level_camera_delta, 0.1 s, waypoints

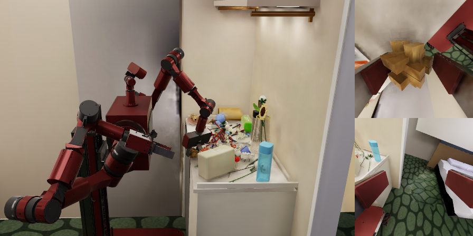R -31 492 1012, 92 38 1, 13 -28 -95, 92. L 85 820 1678, -20 94 28, -82 0 -58, 59. Base. Head 22 38. Camera 856, 0 34 94, 100 0 0

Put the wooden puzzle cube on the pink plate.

R499500500500500500500 L524415507499501499460 B500500500 E499499
